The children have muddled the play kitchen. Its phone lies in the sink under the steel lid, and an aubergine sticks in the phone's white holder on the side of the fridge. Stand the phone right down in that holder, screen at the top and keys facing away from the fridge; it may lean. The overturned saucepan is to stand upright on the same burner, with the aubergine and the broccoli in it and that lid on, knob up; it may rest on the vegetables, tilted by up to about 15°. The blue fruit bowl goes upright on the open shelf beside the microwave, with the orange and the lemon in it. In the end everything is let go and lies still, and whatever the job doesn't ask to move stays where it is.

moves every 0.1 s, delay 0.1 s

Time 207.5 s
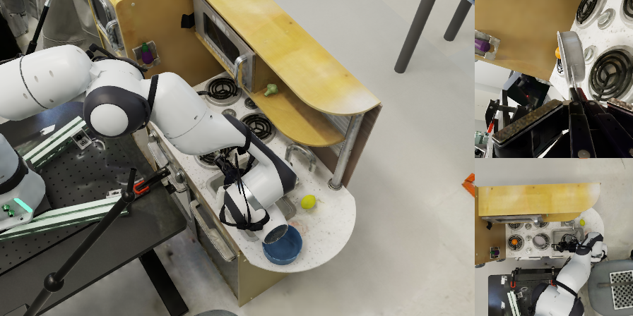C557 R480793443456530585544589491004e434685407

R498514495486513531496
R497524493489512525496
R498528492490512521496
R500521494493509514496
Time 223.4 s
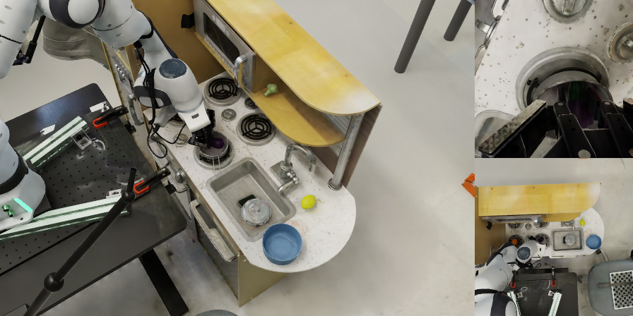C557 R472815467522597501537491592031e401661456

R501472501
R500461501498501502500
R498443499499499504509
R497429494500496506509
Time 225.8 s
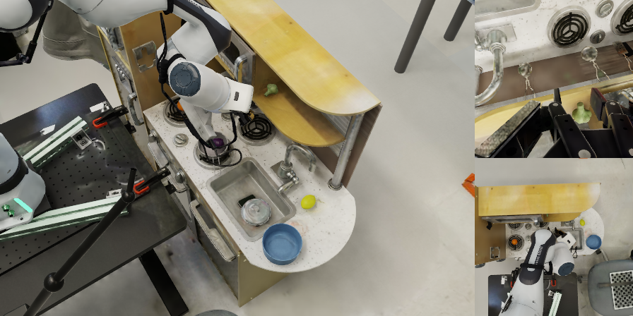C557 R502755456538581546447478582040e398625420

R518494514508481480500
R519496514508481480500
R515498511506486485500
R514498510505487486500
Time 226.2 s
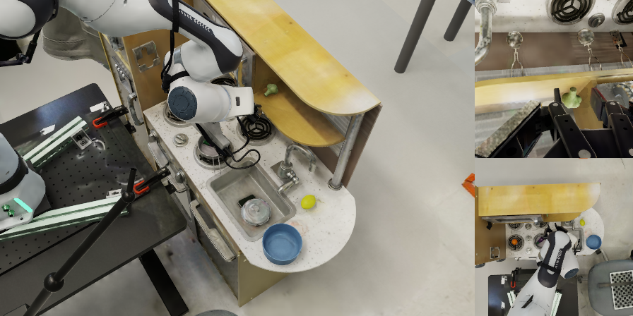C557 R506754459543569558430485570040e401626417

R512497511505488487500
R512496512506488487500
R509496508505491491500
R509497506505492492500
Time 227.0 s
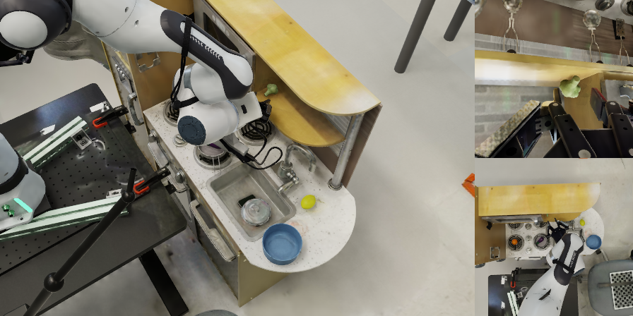C557 R512754462545555571416498555040e406630416

R504497505503495496500
R502497505503497498500
R501496505502498499500
R500496504502498499500
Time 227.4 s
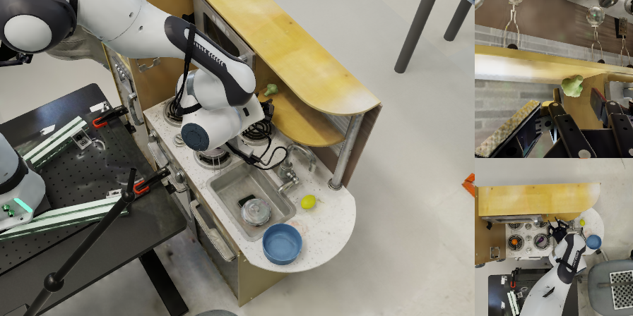C557 R513754462545552573415501552040e408631415

R500496504502498499500
R499497503
R499498502
R499500502
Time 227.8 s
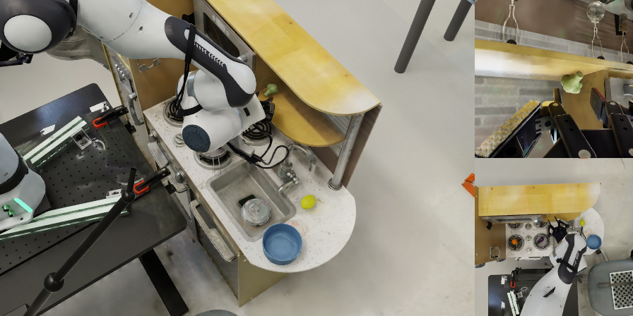C557 R513753463544550574414501551040e408631415

R498500502
R499501501
hold
hold
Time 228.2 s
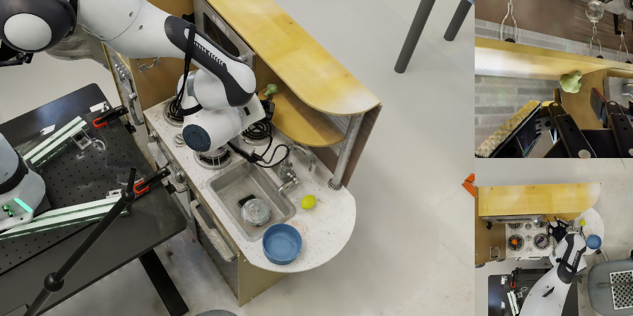C557 R513753464544550575414501550040e408631416

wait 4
R501504506500502501500
R503508511500505501500
R505512516499506502500
R507515518498506502500
R507513513497505501500
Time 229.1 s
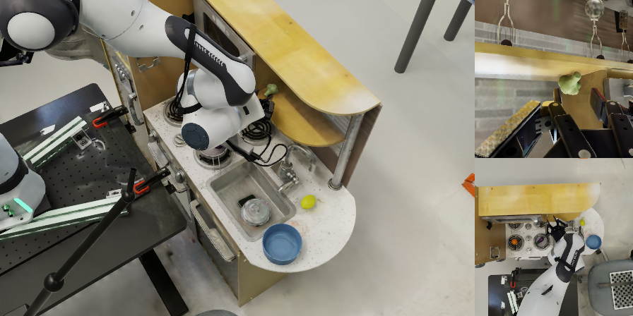C557 R513754466545550574415499553040e408632417

R508512510497504501500
R509511507498504500500
R510510506498504500500
R509510506498503500500
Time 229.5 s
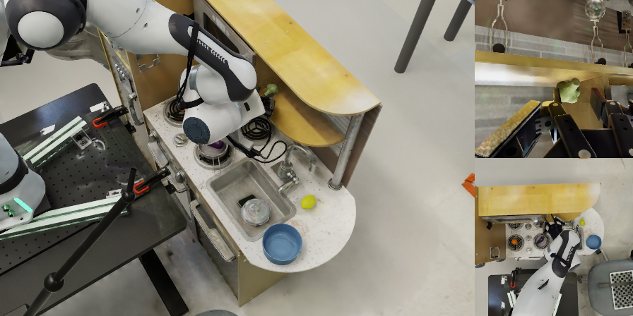C557 R514757470546550573416499554040e410635420

R508510506497503500500
R508509506497502500500
R506507504497502500500
R505505502498503500500
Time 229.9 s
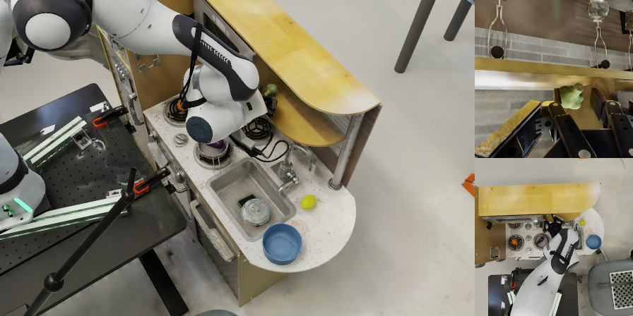C557 R516759472547550573416499554040e411637421

R504504500498503500500e499502507
R502503499498503500500e498501506
R502502499498502500500
R502502500
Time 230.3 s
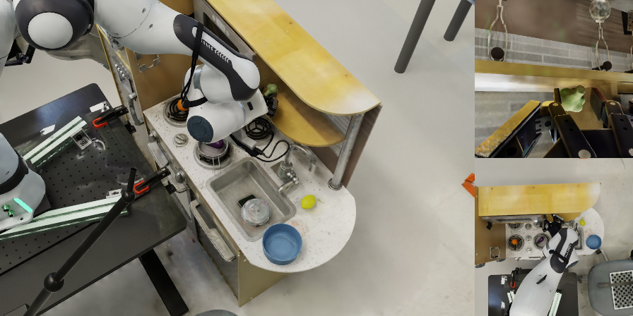C557 R517760472547550572416499555040e411638422

R502502499498502500460
R501501499498502500460
R501501499499501500463
R503499501500501500473
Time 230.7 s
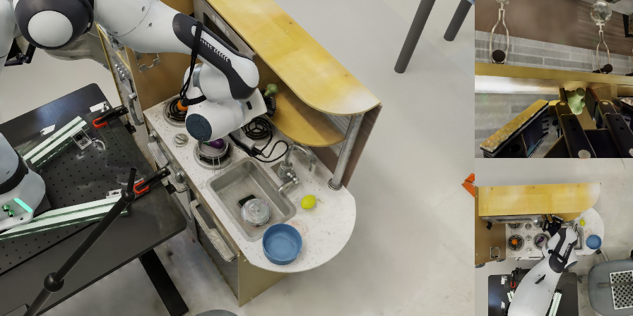C557 R517760472548552571417500556022e411638423

R501500501500500500483
R501501500500500500489
R500501499500500500489
R500500499500500500489
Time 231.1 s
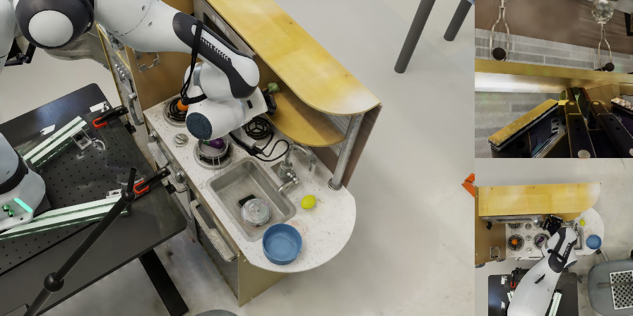C557 R517760473548552571417500556011e411638423

hold
R496497492
R492492485
R483487475499499501490
R474482467
R471480471500497502490
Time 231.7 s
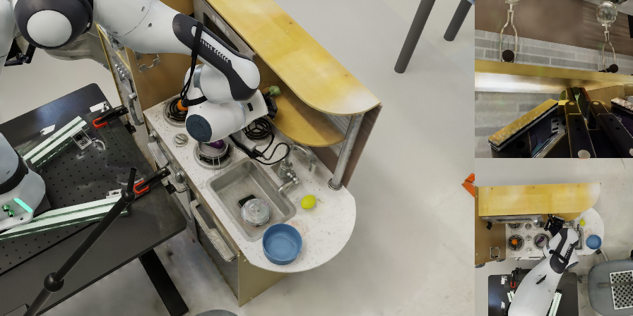C557 R518760469549553569418501557011e410637423

R461483472497492504490
R453487475495487506490
R459489483497489506490
R456493484495487507490
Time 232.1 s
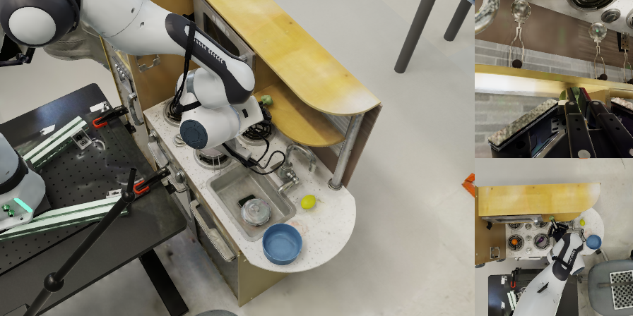C557 R511759459544559568415502553011e408632419

R451498484493484509490
R458498489495486508490
R456502488494485509490
R453506489493483510490
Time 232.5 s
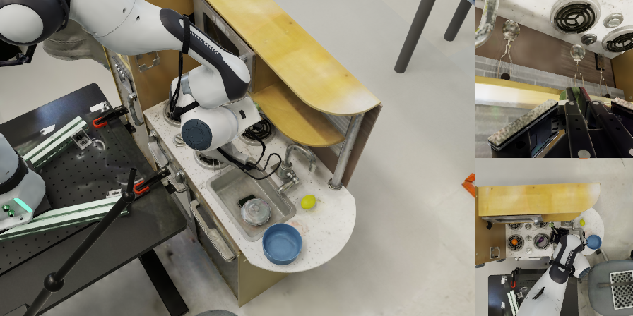C557 R503761454531567567409501542011e405629417

R449513491491480510490
R449517494491479510490
R451524500490478509490
R454531504490477509490e503509517
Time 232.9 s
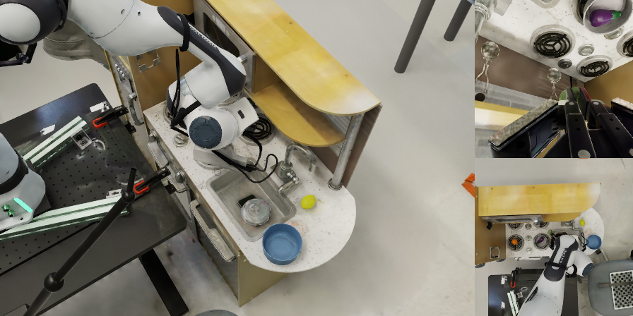C557 R493766451515577563403498525011e405629418

R465525505493483507490e503509516
R469531506493484507490
R473534508492482507490
R479528506494485506490
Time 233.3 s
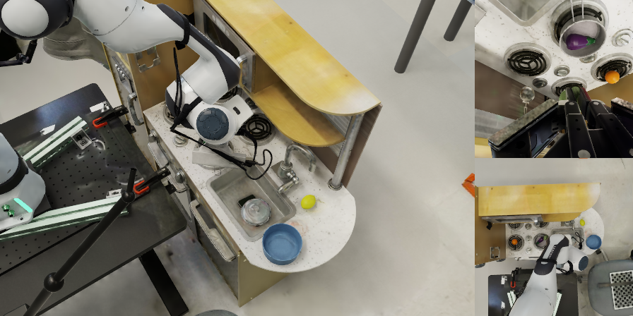C557 R484775452501583556400496508011e406632422

R479532507493483506490
R477536508492482506490
R480530506493484506490
R480534507493485506490
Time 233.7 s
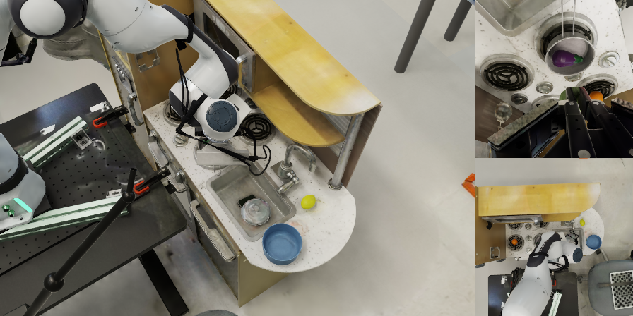C557 R479784454490588547401493492011e408637428

R481537506493485506490
R485528503495489505490
R488529502496492505490
R490528501498494504490
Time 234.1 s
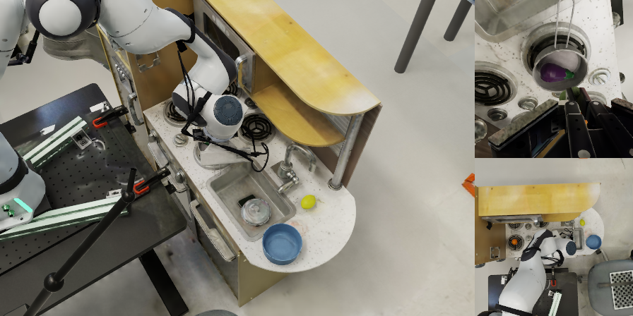C557 R475794456482590539402489481011e411644433

R492523500499496504490
R493522500500497503490
R494520500501497503490
R495518501501497502490
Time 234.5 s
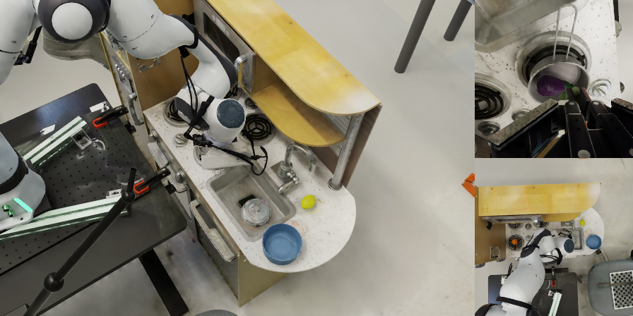C557 R474801456480591536403487479011e413649436

R496516501502498502490
R497513501
R497511501
R498510502
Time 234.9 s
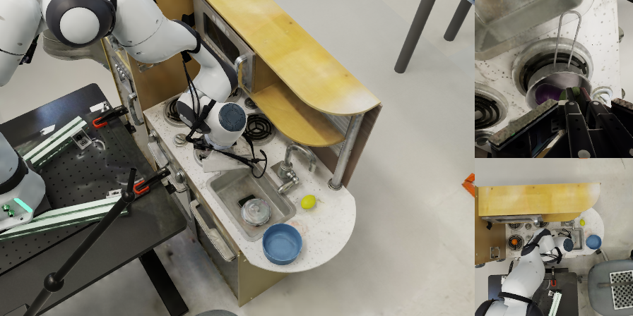C557 R474806455478591535404486477011e414653437

R497510502
R497510503
R497507502
R497505502
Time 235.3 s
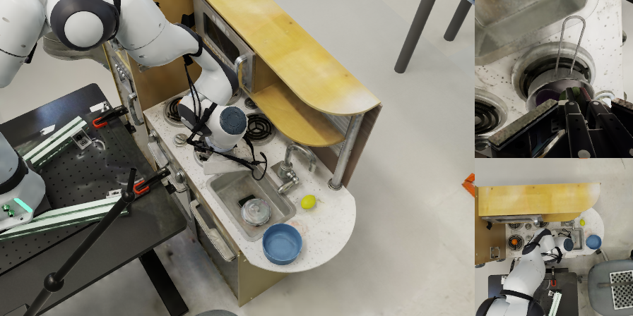C557 R474808455478591535404485477011e416655437

R497502502
R497501502
R497500503
R497500502
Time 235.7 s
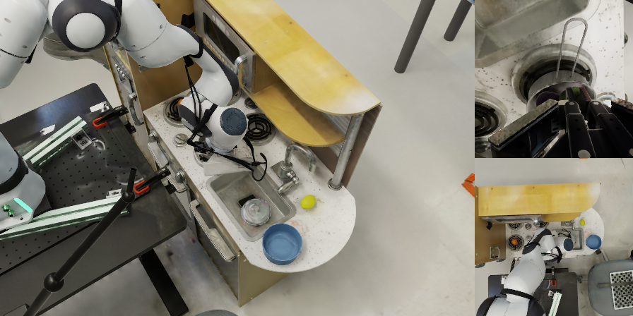C557 R474809455478591535404485477011e416656437

R497500502
R498499501
R499499501
R499498501
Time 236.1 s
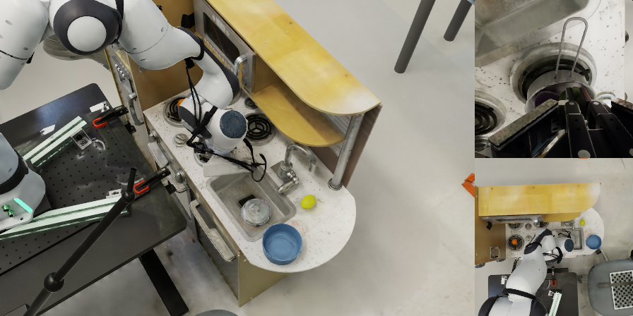C557 R473810456478590537404486477011e417656436

R499498501
R499498501
R499498501
R499498500
R499498500
R499498500
R499498500
R499498500
R499498500
R499498500
R498499500
R498499500
R498500499
R498500499
R498500499
R498500500499500500514
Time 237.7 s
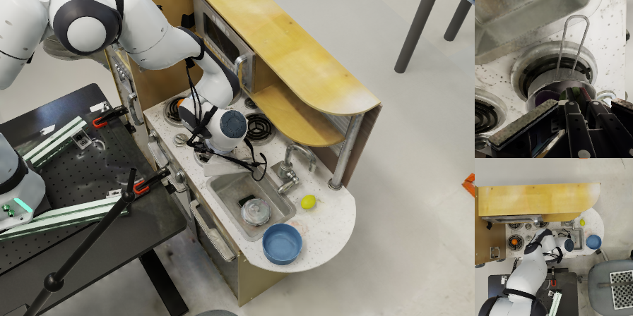C557 R473809456478590537404486477011e417656435

R498501500499500500511
R498500499499500500511
hold
R500492498
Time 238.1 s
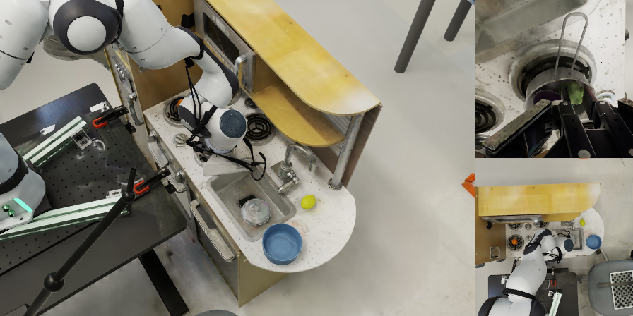C557 R473809456477590537404486476022e417656436

R501485498
R506474494499504500516
R510466490498507501516
R518460482497513502513
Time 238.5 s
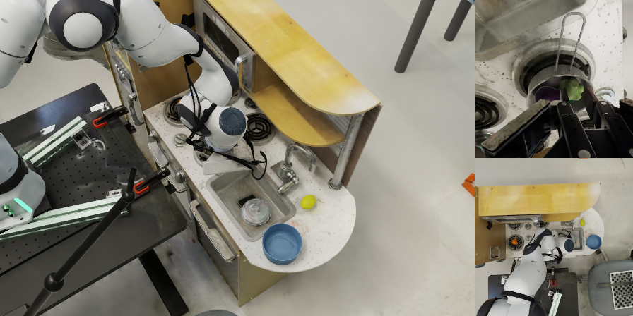C557 R474806456479591537403487478029e415653435

R523458475496517503500
R515469480497513503500
R506482488498508503500
R497493495498503503500
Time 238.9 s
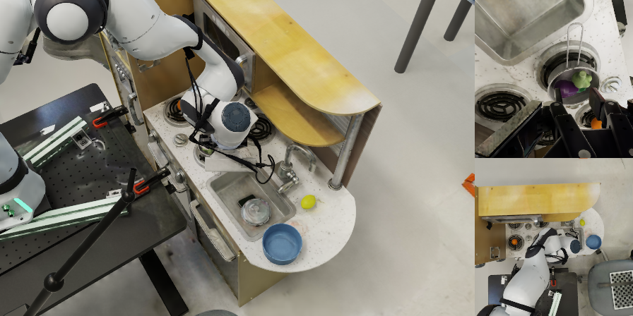C557 R482795450485591538401487493037e413647433

R494500499498501503500
R495502499498500503500
R497501499499499503500
hold
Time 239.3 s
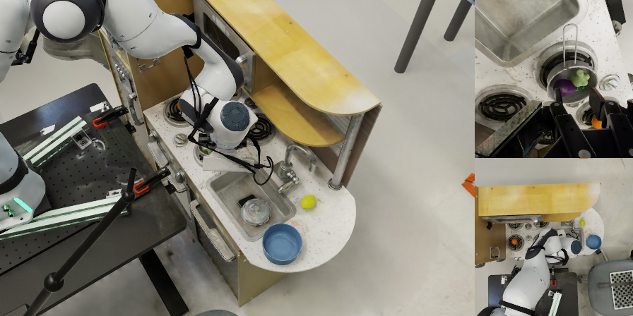C557 R481794449484592537401485495037e412646433

hold
R503500500
R503500500
R504500500
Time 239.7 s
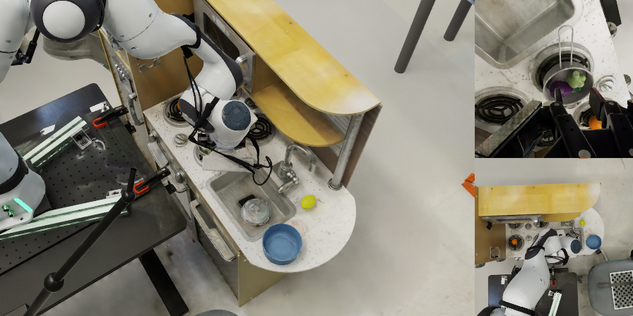C557 R480794449483592536402483495037e412646433

R504500500
R503501500
R502501500
R501502501
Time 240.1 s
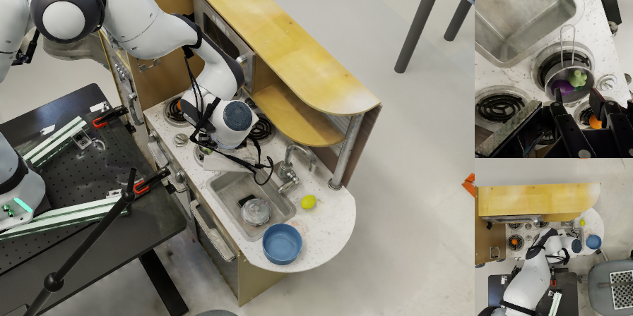C557 R481794449483591537402483495037e413646432

R500503501
R500503501
R500503501
R500503501
R500502501
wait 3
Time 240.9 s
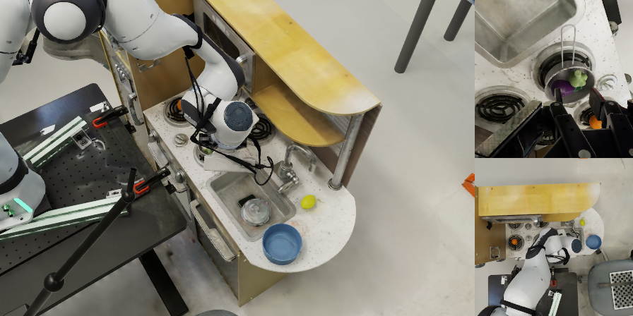C557 R481794449482591537402483494037e413646432

hold
R501501499499501500500e499500500
R502502497498503500500e500501501
R504504495497506501500e501503501
R507507491495509502500e503505500
R510510487493513502500e505507500
R514513483491516503500e507510500
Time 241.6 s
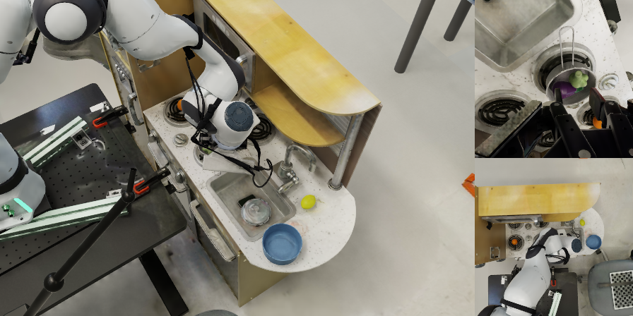C557 R481795448482592536402481501037e413647432

R516516480489519503500e508512500
R519518479488522503500e509514500
R520520478488525503500e510516500
R522521477488527503500e511518499
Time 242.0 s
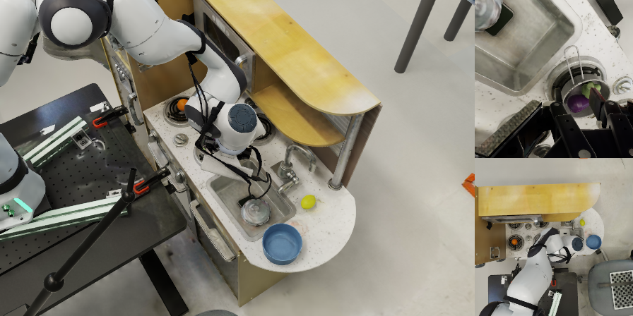C557 R485799443484594530405477521037e415650432

R523522476487529502500e511519499
R524523475487530502500e512520498
R525523475487531501500e512521498
R525523475488532500500e512521497
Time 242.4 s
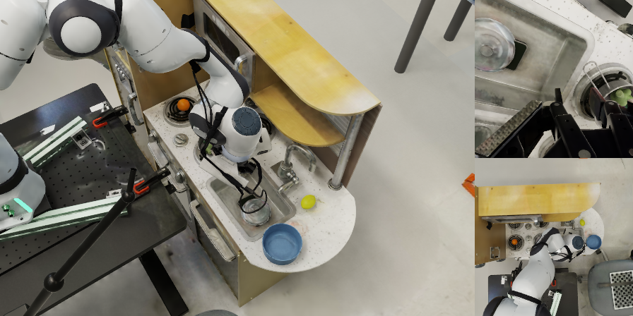C557 R490804436487597522417477550037e418655432

R526522475488533499500e511522497
R526522476489533499500e511522497
R526521477489533498500e511522497
R525521478490533497500e510522496
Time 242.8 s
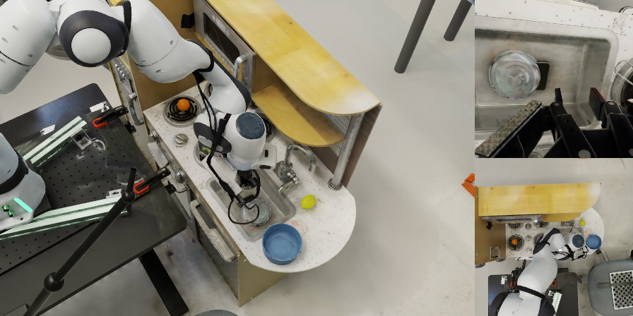C557 R496810429491599514439483577037e421661431

R524520479491532496500e510522496
R523519480492531495500e509521496
R522518481493529495500e508520496
R521517483494527495500e508519495
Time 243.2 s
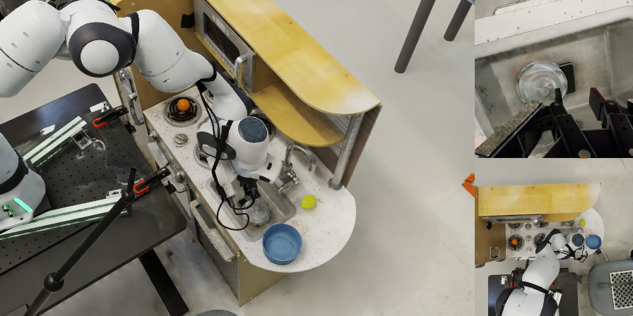C557 R501816423497600507467492594037e424666430

R520515485495524495500e507518495
R518513486496522495500e506516496
R517511488496519495500e505514497
R514509490497516495500e504512497
